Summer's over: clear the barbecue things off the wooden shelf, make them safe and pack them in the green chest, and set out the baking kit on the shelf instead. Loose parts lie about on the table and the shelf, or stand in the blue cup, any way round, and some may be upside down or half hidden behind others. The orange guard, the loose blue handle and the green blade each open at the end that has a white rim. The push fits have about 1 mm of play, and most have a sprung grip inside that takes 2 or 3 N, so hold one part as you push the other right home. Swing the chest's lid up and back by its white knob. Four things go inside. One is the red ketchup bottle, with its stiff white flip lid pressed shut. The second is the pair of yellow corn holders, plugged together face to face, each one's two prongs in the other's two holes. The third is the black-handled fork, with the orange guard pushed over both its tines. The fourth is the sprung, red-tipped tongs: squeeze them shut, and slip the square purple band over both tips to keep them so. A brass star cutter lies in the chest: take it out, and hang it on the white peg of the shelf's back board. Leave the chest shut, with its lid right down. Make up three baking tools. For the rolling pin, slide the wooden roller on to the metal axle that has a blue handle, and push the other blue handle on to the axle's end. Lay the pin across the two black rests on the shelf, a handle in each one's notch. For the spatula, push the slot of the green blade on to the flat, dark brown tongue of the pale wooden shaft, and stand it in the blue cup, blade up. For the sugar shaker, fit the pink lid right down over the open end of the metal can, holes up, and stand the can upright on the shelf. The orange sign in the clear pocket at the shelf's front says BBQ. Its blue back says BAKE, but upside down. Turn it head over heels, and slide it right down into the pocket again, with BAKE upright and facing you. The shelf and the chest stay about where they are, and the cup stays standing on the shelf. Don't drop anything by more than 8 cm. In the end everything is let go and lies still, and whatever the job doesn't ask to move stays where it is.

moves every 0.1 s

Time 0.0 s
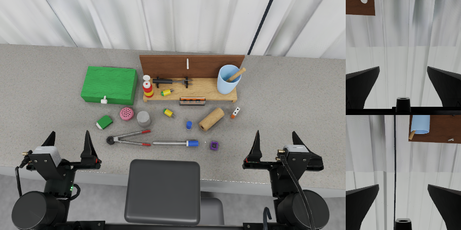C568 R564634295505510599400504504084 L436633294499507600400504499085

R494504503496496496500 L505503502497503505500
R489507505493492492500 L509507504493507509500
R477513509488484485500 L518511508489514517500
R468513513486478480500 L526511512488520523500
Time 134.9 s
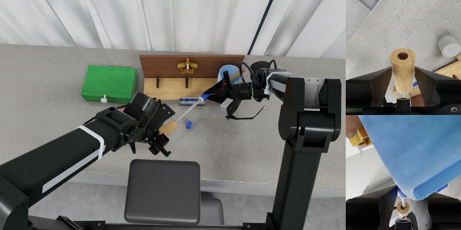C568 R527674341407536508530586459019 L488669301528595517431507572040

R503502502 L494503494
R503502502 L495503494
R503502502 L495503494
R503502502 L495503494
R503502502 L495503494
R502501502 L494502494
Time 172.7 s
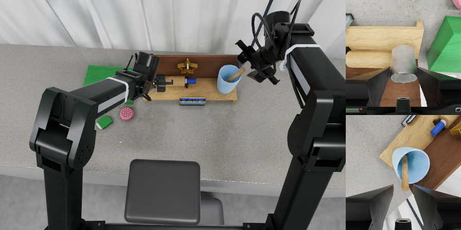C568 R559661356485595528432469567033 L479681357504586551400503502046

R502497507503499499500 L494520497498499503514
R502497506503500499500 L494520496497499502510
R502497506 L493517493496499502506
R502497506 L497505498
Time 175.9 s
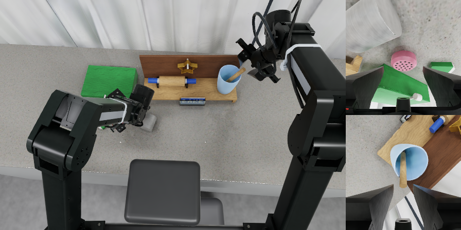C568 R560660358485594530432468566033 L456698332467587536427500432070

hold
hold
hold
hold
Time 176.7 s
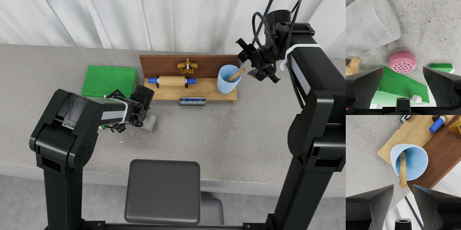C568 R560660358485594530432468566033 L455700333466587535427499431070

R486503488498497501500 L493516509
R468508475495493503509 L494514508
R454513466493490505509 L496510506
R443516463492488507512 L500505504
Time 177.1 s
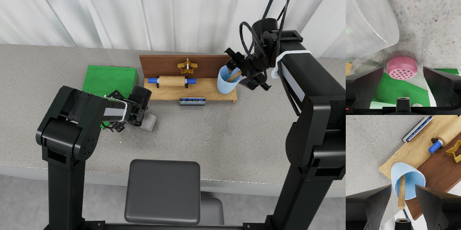C568 R548662348480595523427470561042 L452705335465587535428499431070

R440517464492487507508 L501502502
R440519466491488507512 L501500502500501499469
R440520467490488506509 L501500501500501499469
R439521469490488506512 L501500501500501498481
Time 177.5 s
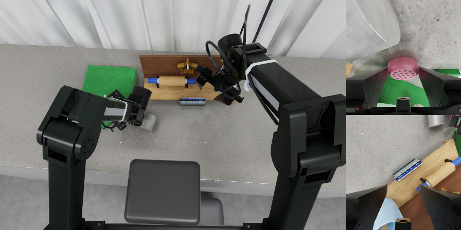C568 R525668336471595510419470551057 L452705335465587536427499431053

R439525469489489506508 L501500501500501498487
R439527471488489505505 L500494500500501499487
R439527474488489505500 L500487499499501499487
R440527481488489504500 L488477494497504499490
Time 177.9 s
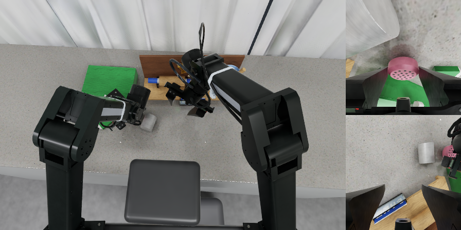C568 R502677327465594493414471542063 L452702335467588536426500432053

R441527485487489504500 L476471488496508499490
R450527491488491503500 L461474481495513499490
R459526495489492501500 L455478477494517498490
R473521501491494500500 L461490481496516498490
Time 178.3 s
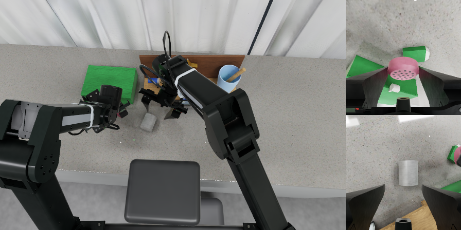C568 R482687327464591480410472534063 L437693326475591533418498443053

R483518502492496500500 L472499486498515499490
R493512499494498500500 L488503493500511499490
R497508496495498500500 L497500500501506500490
R499504495496499500500 L501497505502503500490
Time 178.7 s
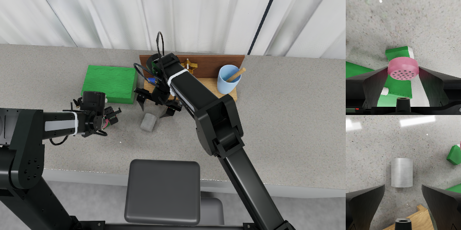C568 R479690329464590476409473533063 L431694323479592534412497452053

R500504494496499500500 L501497504
R500504493497499499500 L502498503
R500504493497499500500 L501498503
R501504494 L501497503
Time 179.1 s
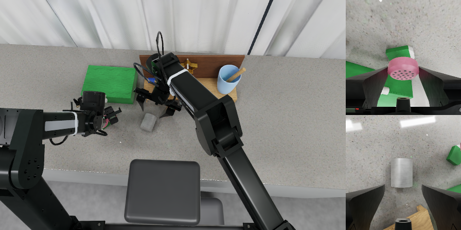C568 R479690329464590475409473532063 L432694323479591535412498453053

R501504494 L501498502
R501504494 L501499501
R501503495
R500502497
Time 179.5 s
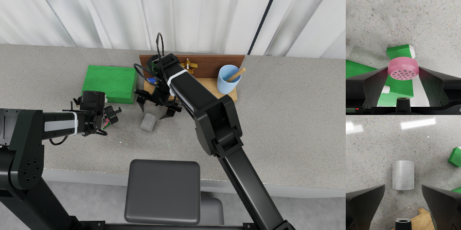C568 R479691328464589473409474532063 L432693324479591535412498453053

hold
hold
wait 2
R498503500
R497506499
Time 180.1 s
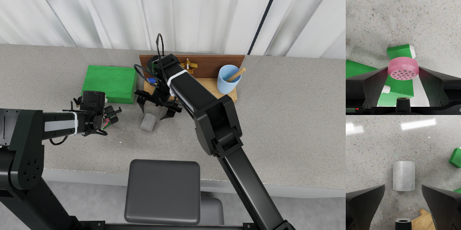C568 R479692328465589472409474533063 L432693324479591535412498453053

R494513497
R492519495
R491520495
R492517497
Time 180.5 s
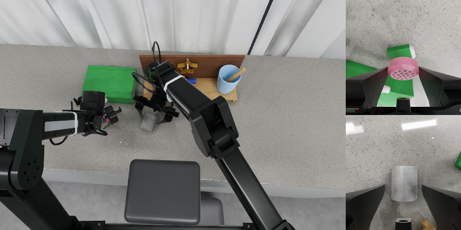C568 R476698325465589472409474531063 L432693324479591535412498453052

R494512499
R497509500
R499505500
R500502501
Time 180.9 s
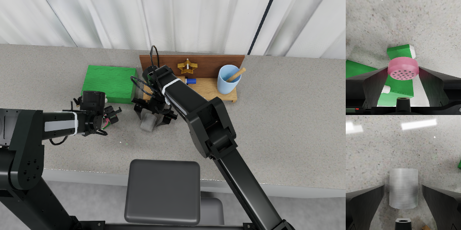C568 R475701325465589472409474532063 L432693324479591535412498453052

hold
hold
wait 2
R500500501500501500469
R500500501500501500469
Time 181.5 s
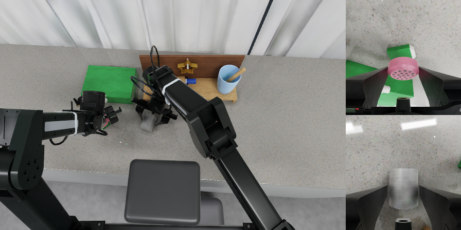C568 R475701325465589472409474532048 L432693324479591535412498453052

R500500501500500500481
R500500500500500500488
R500500500500500500488
R500500500500500500488
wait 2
R500493500
R500487500
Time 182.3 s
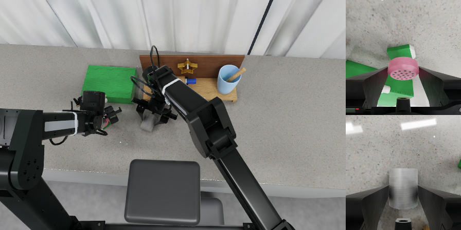C568 R475701324465589472409474533046 L432693324479591535412498453052

R501483500504496504490
R502479501508492509490
R502482504515485516490
R502486504520480522490
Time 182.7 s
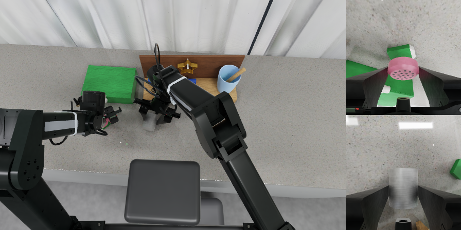C568 R478696323458587476410461519046 L432693324479591535412498453052

R503486504526475526490
R502484505531472528490
R502481506538470528490
R502481505542470528490
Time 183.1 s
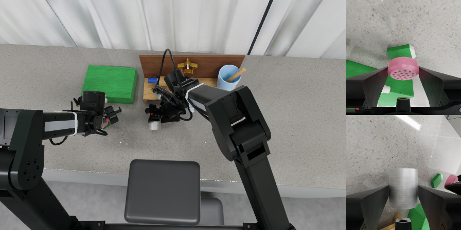C568 R481693323437577488428436473046 L432693324479591535412498453052

R503481504546469527490
R503481504548469526490
R503483504551470524490
R504485503553472523490
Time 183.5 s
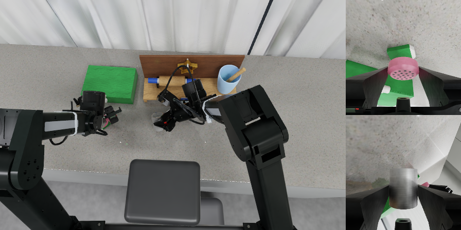C568 R485691323419558499466450420046 L432693324479591535412498453052

R504491502552475520490
R503498501549477518490
R502508500535484512490
R500512499524489508490
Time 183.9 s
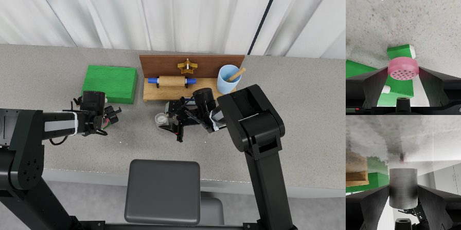C568 R487695323409542504492491401046 L432693324479591535412498453052

R498510499513494505490
R497507499506496504490
R497500500504497504490 L505498501499505499490
R498500500502498502490 L511497501497510499490
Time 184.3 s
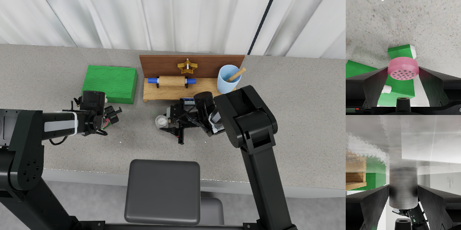C568 R487698323407538503496499400046 L433693324481592535410498456052

R499500500501499501524 L530492500492528497490
R499500500500500500524 L545488499488543496490
R499499500500500500516 L557484498488554493490
L562484495489559492490
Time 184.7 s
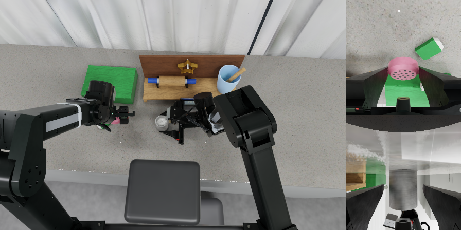C568 R487699323408538503496499400067 L450688325504596529400502507052

R499498500 L564485493493561490490
L565486492495562488490
R501498500 L565491491498561485490
R503497500 L566494491501560482490
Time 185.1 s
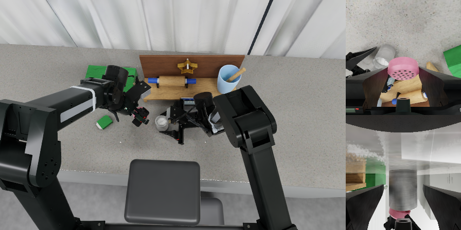C568 R487699323408538503496499400067 L474682326535593510435517574052

R513493499 L555503491503550482490
R522490498 L545510491503540483490
R530485497 L525513493501524489490
R533481495 L512511494500512494490
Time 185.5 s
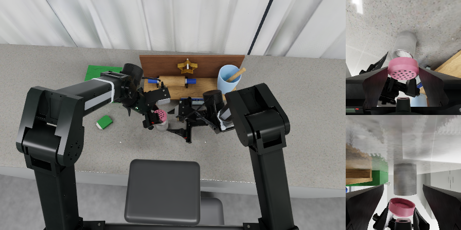C568 R495694324408538504495499400067 L488686324551586495475521594052

R533478494 L504506496499504497490
R532478494 L503502498499502497490
R523489493 L503501498
R515498493 L503501497
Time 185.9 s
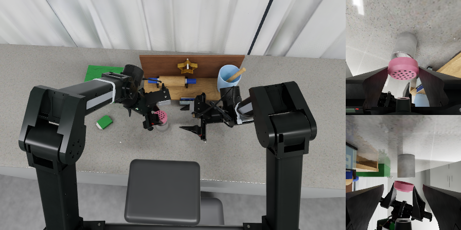C568 R506688324408538504495500400067 L488687324551586494477520595052

R507502494 L503500498
R502500495 L503500498
R500499497 L501500498
R500499498 L500500498
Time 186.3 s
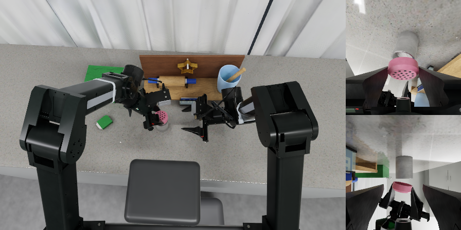C568 R507688323408538504496499400067 L489687324553585493478522595052

R500499498
R500499498
hold
hold
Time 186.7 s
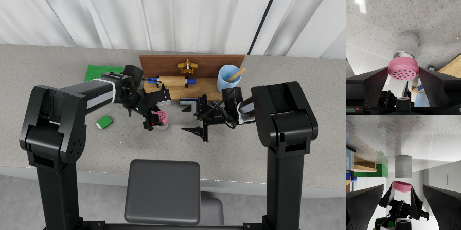C568 R507688322407537503496499400067 L489687324553585493478522595052

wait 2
L501501500
L501502500
L501505500501501500490
L501506501
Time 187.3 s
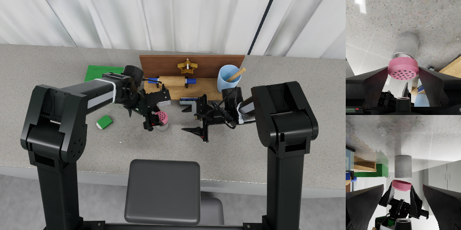C568 R507688322407537503497499400067 L489688324553585493478522595052

L501507500
L501506499
L501504497
L501503496
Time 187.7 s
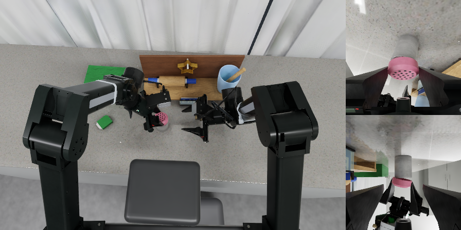C568 R507688322407537503497499400067 L489690323553585493479522595052

L501502497502501501490
L501501498
L501501499504500501490
L500501500505500502490
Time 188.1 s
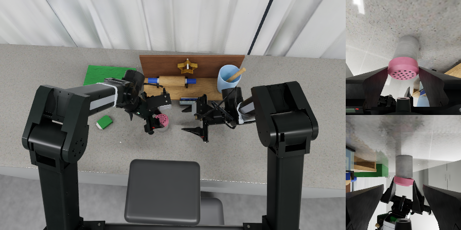C568 R507688322407537503497499400067 L489691322553585494480519596052

L500501501506500502490
L499501501506499502490
L499501501506499502490
L499501501506499502490
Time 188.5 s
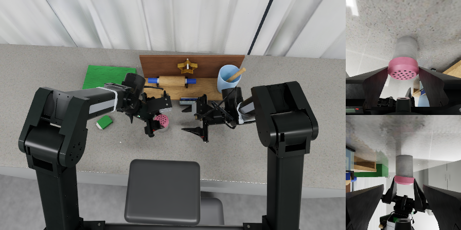C568 R507688322407537503497499400067 L489692322552585500480512597052

L500501501506499502490
L499502502506499502490
L499503503506499502490
L499503503507499502490
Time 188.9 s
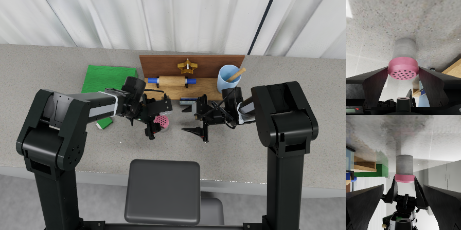C568 R507688322407537503497499400067 L489693322551586505480506598052

L500502503506499502490
L499502503505499502490
L499501503503499502490
L499501503502499502490
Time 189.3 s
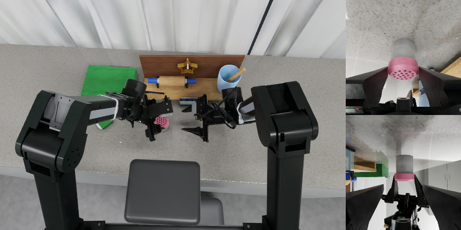C568 R507688322407537503497499400067 L489694322551586508480502598052

L499501503502499502514
L499501503502499502512
L499501502501499501508
L498501502
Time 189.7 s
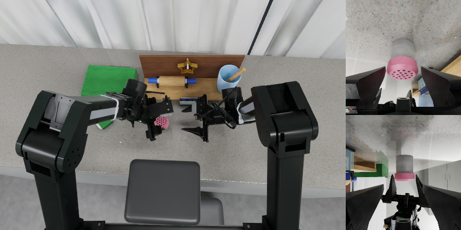C568 R507688322407537503497499400067 L489694323550586509480501598063

hold
hold
hold
hold
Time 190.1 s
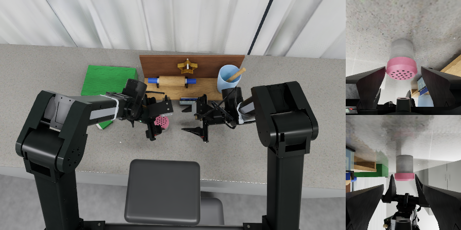C568 R507688322407537503497499400067 L489694323549586510479501598063

L499499500
L498497499
L494489498
L490481497
R495502500500500494500 L481479499500498502500
R490505501499500489500 L475482498499497504500
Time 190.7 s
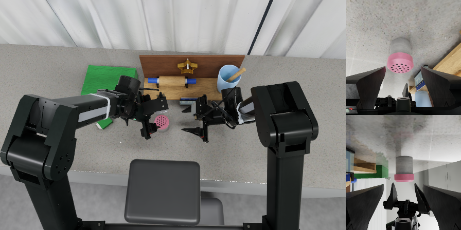C568 R507689322409540502496498400067 L484688323548587511476501597063

R482509502499501479500 L458496500496491509500
R476512503499501471500 L446508503494486514500
R481510503499501474500 L436517504492483517495
R489508502500502480500 L434519504491482518495
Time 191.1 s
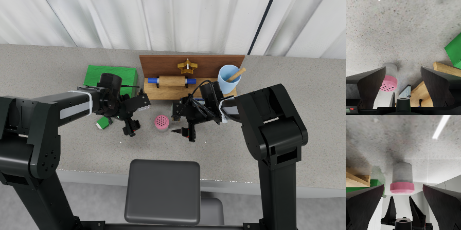C568 R498692321424565501498499400067 L463691324530595512459502591060

R499506502500503488500 L432520505490481518500
R500502503500502495500 L432519505490481518500
R500498504 L439517503490484516500
R500498504 L446515501491486514500
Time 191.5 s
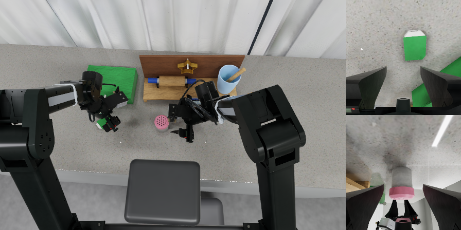C568 R498694321429570501497499400067 L438698326507600504438501579059

R501498504 L467509499494491509500
R500498504 L483504498496496505500
R500499503 L496500499498499502500
hold
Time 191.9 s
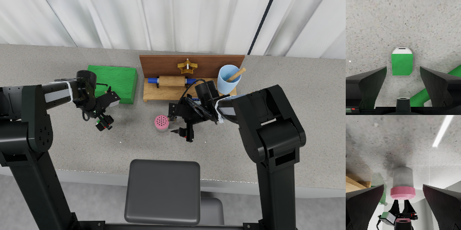C568 R498694322429570502497499400067 L431700327500600501434500575059

L501500498
L501500498
hold
hold
hold
